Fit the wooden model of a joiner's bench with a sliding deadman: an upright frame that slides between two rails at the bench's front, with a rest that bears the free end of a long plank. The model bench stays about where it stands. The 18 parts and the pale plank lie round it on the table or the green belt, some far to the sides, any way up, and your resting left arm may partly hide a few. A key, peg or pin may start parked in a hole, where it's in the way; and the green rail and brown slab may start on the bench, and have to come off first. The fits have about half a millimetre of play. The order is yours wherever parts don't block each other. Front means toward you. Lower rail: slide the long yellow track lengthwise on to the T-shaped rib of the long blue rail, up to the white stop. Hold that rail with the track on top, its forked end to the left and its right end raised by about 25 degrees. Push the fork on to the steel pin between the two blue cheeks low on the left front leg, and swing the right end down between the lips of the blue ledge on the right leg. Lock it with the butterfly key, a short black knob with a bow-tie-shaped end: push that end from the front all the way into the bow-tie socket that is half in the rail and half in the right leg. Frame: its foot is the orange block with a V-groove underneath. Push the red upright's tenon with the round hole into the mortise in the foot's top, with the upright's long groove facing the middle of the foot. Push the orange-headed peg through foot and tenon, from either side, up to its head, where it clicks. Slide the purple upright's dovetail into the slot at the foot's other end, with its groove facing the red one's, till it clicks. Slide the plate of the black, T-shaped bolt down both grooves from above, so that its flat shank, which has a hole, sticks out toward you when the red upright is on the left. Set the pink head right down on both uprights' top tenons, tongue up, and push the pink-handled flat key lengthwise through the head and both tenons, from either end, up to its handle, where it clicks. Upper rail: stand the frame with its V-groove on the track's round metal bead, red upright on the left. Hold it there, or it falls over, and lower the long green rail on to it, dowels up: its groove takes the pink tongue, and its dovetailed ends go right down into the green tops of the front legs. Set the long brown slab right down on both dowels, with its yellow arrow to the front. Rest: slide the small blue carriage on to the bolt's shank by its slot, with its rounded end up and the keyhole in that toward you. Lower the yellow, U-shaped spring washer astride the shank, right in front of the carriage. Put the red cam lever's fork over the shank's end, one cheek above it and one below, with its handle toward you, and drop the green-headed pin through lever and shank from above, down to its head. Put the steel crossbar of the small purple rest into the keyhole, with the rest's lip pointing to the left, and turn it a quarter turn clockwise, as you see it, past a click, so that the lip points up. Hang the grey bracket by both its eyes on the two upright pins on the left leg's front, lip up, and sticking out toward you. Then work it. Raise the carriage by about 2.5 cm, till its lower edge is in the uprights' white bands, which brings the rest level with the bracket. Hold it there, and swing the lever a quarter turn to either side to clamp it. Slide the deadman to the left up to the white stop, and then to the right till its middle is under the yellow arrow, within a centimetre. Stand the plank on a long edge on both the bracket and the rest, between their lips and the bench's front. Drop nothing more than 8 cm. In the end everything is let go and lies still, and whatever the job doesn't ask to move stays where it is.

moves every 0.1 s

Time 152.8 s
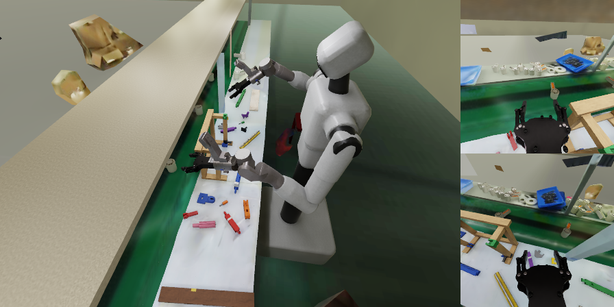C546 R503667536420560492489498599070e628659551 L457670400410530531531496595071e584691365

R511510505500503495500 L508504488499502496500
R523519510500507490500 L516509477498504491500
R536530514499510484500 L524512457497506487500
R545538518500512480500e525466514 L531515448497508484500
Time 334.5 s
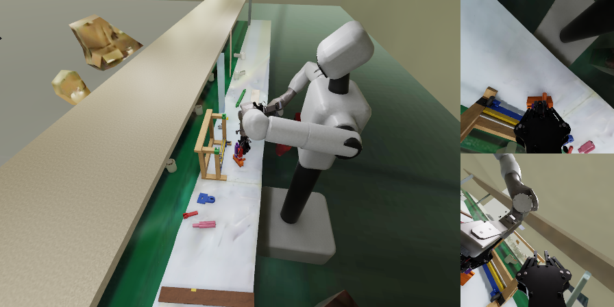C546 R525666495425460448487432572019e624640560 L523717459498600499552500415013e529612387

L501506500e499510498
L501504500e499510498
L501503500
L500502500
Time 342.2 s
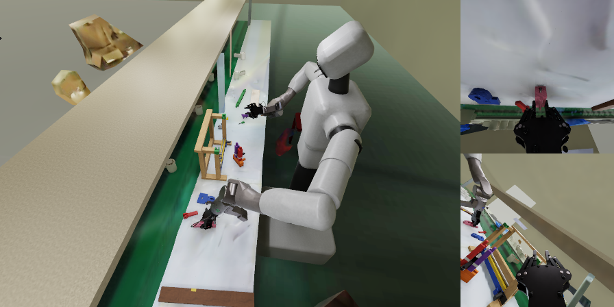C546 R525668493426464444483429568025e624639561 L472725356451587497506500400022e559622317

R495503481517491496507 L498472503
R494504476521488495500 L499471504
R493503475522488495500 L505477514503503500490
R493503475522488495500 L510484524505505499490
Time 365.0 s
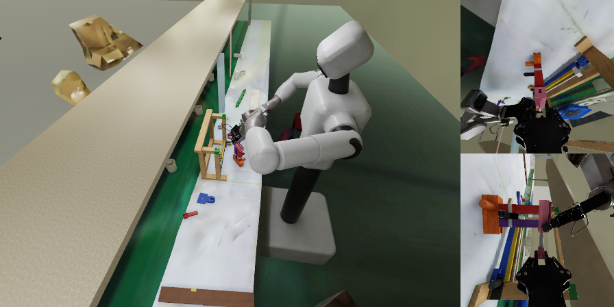C546 R501697472429500430502400497016e606655554 L512697460474587542414499449022e531614355

R500500500 L502501501
hold
R501500498
R501500498
R502500494
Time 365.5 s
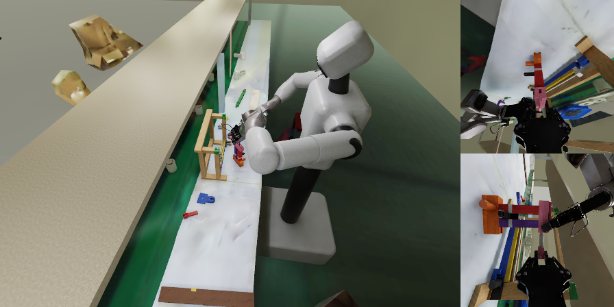C546 R501697472429500430502400498016e606655554 L512697460474587542414499449022e531614355

R504501491
R506501488499498499490
R508501485499497498490 L502501501
R509501483499497498490 L502501501
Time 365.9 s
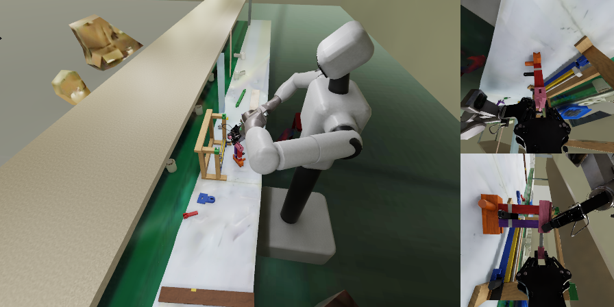C546 R501697472428501431502400497016e606655554 L512697460474587542414498449022e531614355

R511501480499496499490 L502501501
R500500500500500500490 L503501501
R500500500 L503501501
R502500497 L503501501
R502500497 L503501501
R501500497 L503501501
R502500495 L503501501
R503501494 L503501501
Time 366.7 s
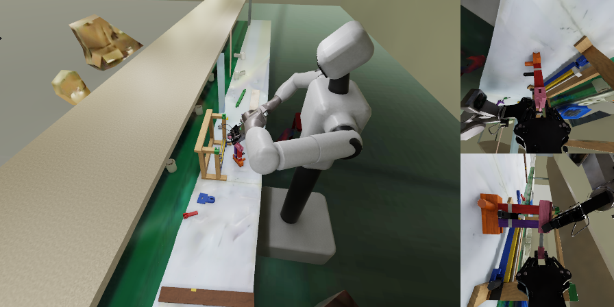C546 R501697472427501431502400497016e606655554 L511697460473587542414498449022e531614355

R504502493 L503501501
R506501492 L503501501
R507501492 L503501501
R507500491 L503501501
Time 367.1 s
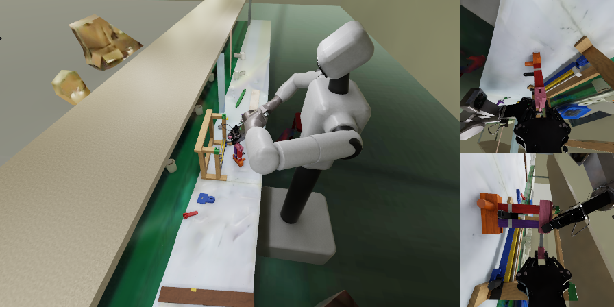C546 R501697472426501432503400496016e607655554 L511697460473587542414498449022e531614355

R507499490 L503501501
R506500489 L503501501
R506500488 L503501501
R507500488 L503501501
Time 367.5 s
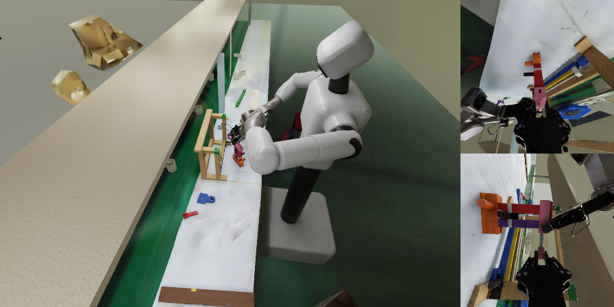C546 R501697472426501433503400496016e607655554 L511697460473587542414498449022e531614355

R507501488 L503501501
R508501488 L503501501
R508500488499497499490 L503501501
R508500488499497499490 L503501501
R508500488499497499490 L503501501
R508500488499497499490 L503501502
R508500488499497499490 L503501502
R500500500500500500490 L503501501
L504501501
R501500499 L503501502
L503501501
L504501501
L504501502
L503501501
L503501501
L504501501
L504501501
L503501501
L503501501
R502500500 L504501501
R502501502499500499490 L504501501
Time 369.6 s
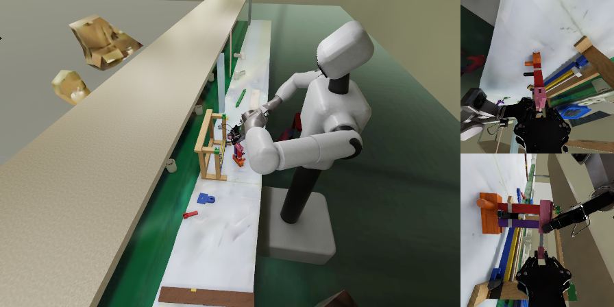C546 R501697472426501433503400496016e607655554 L511697460473587542414498449022e531614355

R502501503498501498490 L503501501
R502501504498501498490 L503501501
R501501504499501498490 L502501501
R501501505499502498490
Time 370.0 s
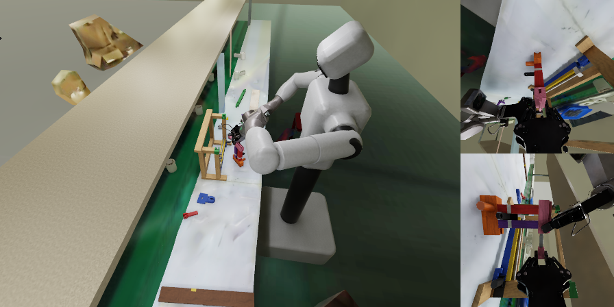C546 R501697472425501434500400498016e607655554 L512697460474587542414499449022e531614355

R500500504
R500500503
R500500503
R500500503
R500500502
hold
R500500502
R500500502
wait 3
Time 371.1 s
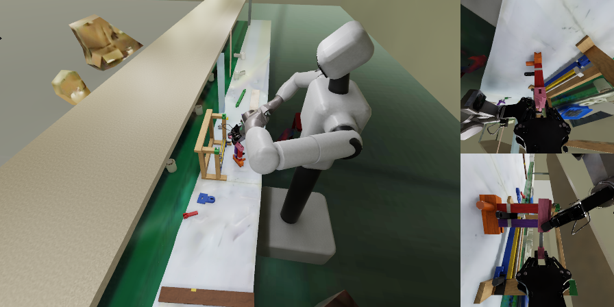C546 R501697473424502435499400498016e608654555 L512697460474587543414499449022e531614355

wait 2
R501500499500500500504
R502500498
R503500496
R504500495
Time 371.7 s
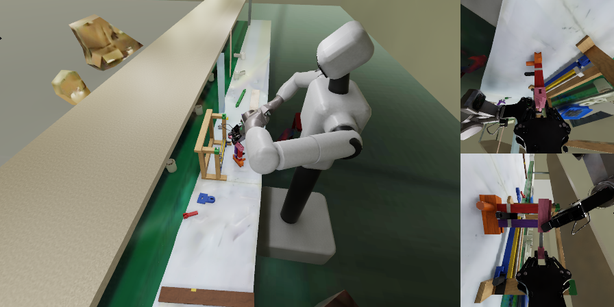C546 R502697473424502435499400498016e608654555 L512697460474587543414499449022e531614355

R505500494
R506500493
R507500490
R507500488
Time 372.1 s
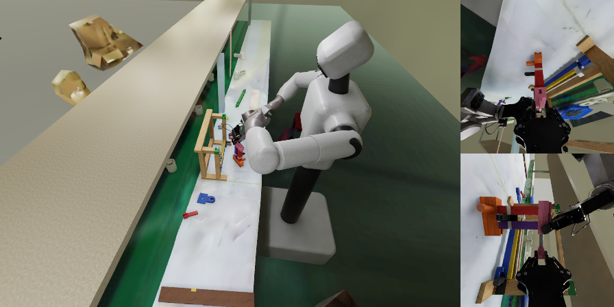C546 R503697472423502436499400498016e609654555 L512697460474587543414499450022e531614355

R508500486
R509500484
R508500486
R510500483498497500500
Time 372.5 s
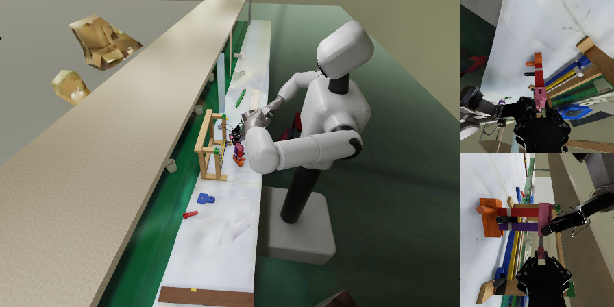C546 R503697472422502437500400497016e609654555 L512697460474587542414499450022e531614355

R511500480498496500500
R511500480499496499500
R509500485499497499500
R506500490
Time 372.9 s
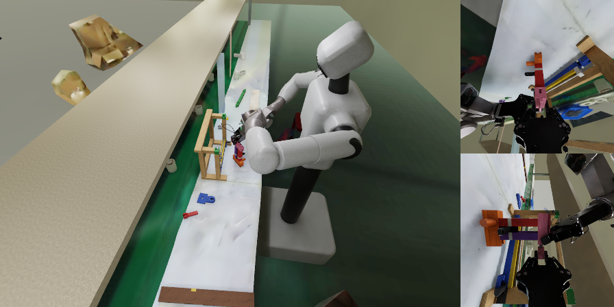C546 R506697467424502435499400498016e609655554 L512697460474587543414499450022e531614355

R505500491
R504500492
R504500493
R504500493
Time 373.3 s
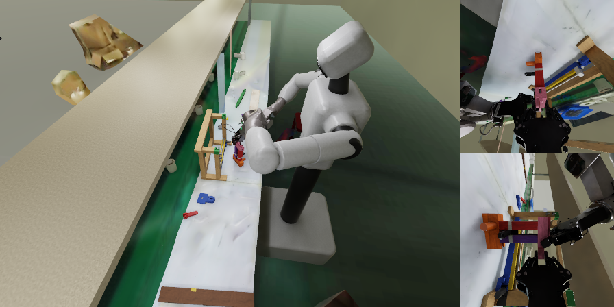C546 R507697465424502435499400498016e609656554 L513697460474587543414499450022e531614355

R504500492
R504500492
R503500494
R503500495
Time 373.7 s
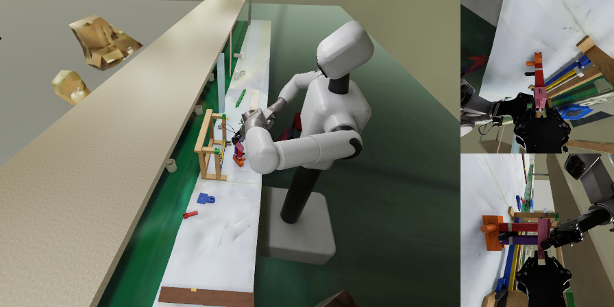C546 R507697465424502435499400498016e609656554 L512697460474587543414499450022e531614355

R503500495
R503500495
R503500495
R503500495
R502500495
R502500495
R501500497500499500490
R500500499
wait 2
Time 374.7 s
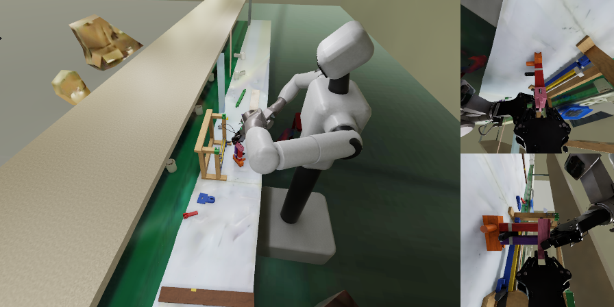C546 R507697464424502435499400498016e609656554 L512697460474587543414499450022e531614355

R501500499500500500514 L500500499500499500514
R501500499500500500512 L500500499500499500511
R500500499500500500508 L500500499500500500509
R498501501 L498498501
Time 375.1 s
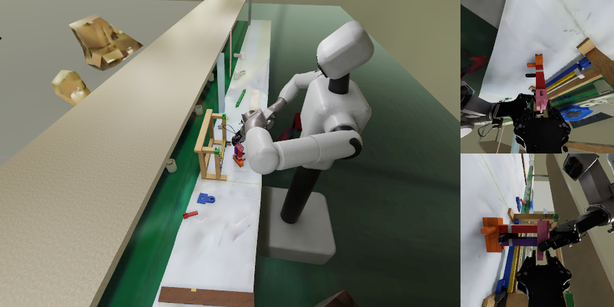C546 R508697464425502434499400499026e609656554 L513698460475587542414500449031e531614355

R498501502 L497498501
R498501502 L497498501
R498501502 L497497500
R498501502 L498497501
R498501502 L498497501
R499501502 L497497501
L497497501
L498497501
L498497501
L497497501
L497497501
L498497501
L498497501
L497497501
L497497501
L498497501
L498497501
L497497501
L497497501
L498497501
L498497501
L497497501
L497497501
L498497501
L498497501
L497497501
L497497501
L498497501
R507500506 L498497501
R514499513 L497497501
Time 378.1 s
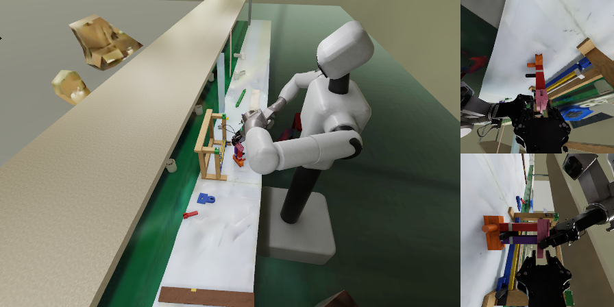C546 R509697466424501435500400498026e610654555 L513698460475587542414500449031e531614355

R519500517 L499492498
R520501517500500498500 L501486496
R510505518504501494510 L500481494
R499506519508503492510 L500479494
